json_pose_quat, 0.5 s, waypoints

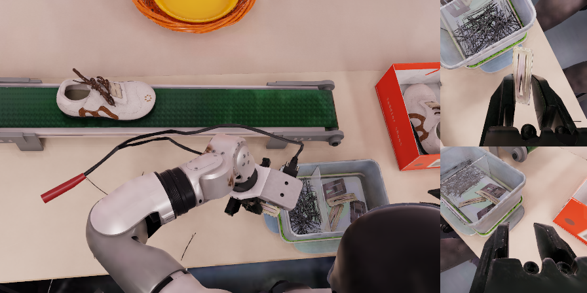R 228 -284 105, 57 58 -58, 71 -71 -2, 26. L 222 24 95, -16 -43 -89, -91 42 -4, 16. Camera -3 195 852, 40 -13 -91, -4 -99 12
{"right": {"position": [0.228, -0.284, 0.105], "rotation": [0.182, -0.823, -0.337, -0.420], "gripper": 0.026}, "left": {"position": [0.222, 0.024, 0.095], "rotation": [0.189, 0.520, -0.821, 0.143], "gripper": 0.016}}

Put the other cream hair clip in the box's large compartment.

{"right": {"position": [0.228, -0.284, 0.104], "rotation": [0.181, -0.823, -0.337, -0.419]}, "left": {"position": [0.222, 0.021, 0.097], "rotation": [0.190, 0.519, -0.820, 0.148], "gripper": 0.000}}
